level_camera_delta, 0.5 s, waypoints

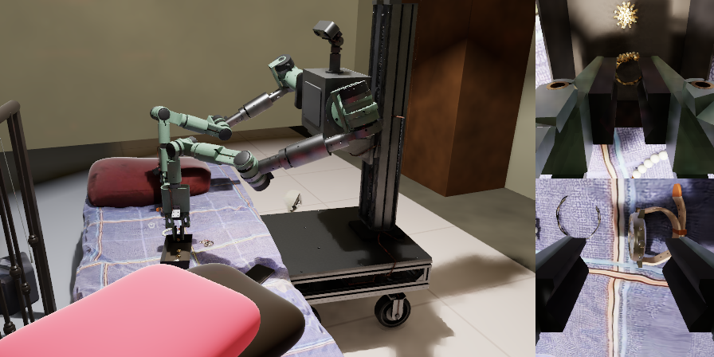R -425 737 1835, 0 99 -17, -35 15 92, 45. L -330 796 1568, 0 100 1, -100 0 -10, 12. Base. Camera 858, 0 34 94, 100 0 0

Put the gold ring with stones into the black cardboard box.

R500500500500500500502 L500523498499500500497 B500500500
